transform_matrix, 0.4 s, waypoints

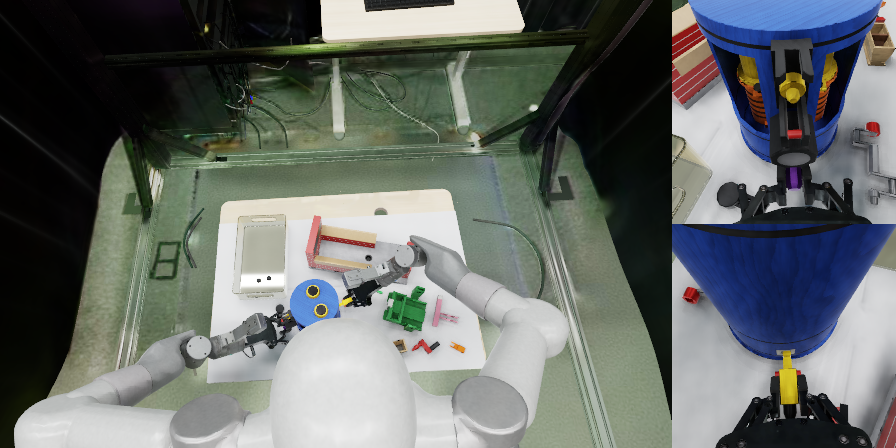R 347 -30 42, -24 67 -71, 94 34 0, 16. L 275 160 59, 30 -81 -50, -94 -35 0, 14. Camera 30 4 1229, 43 -1 -90, -6 -100 -2
right matrix: -0.241 0.940 -0.240 0.347 0.663 0.340 0.667 -0.030 0.708 0.002 -0.706 0.042; gripper: 0.016
left matrix: 0.176 -0.936 0.304 0.275 -0.473 -0.351 -0.808 0.160 0.863 -0.001 -0.504 0.059; gripper: 0.014

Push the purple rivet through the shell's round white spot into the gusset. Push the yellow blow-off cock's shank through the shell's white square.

right matrix: -0.241 0.939 -0.244 0.342 0.663 0.343 0.665 -0.023 0.709 -0.002 -0.706 0.040; gripper: 0.000
left matrix: 0.171 -0.936 0.306 0.280 -0.469 -0.351 -0.810 0.152 0.866 -0.005 -0.499 0.060; gripper: 0.000
